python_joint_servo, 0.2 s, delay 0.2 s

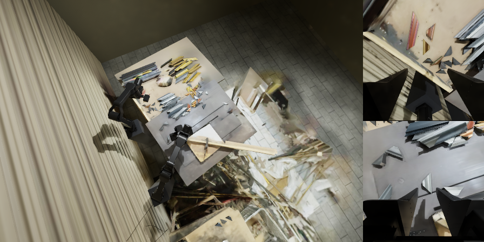R joints 41 136 122 -57 -15 -40, 377 80 112, 7 40 -91, 99 -13 2, 38. L joints 47 89 64 -65 0 -1, 178 500 129, 1 2 -100, 75 -66 -1, 86. Camera 296 -107 1340, 10 22 -97, 91 -42 0
right.servo_j([0.713, 2.368, 2.125, -0.994, -0.265, -0.690])
right.gripper.move(0.038)
left.servo_j([0.828, 1.546, 1.120, -1.127, -0.008, -0.025])
left.gripper.move(0.086)

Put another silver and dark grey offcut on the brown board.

right.servo_j([0.716, 2.393, 2.127, -0.966, -0.267, -0.677])
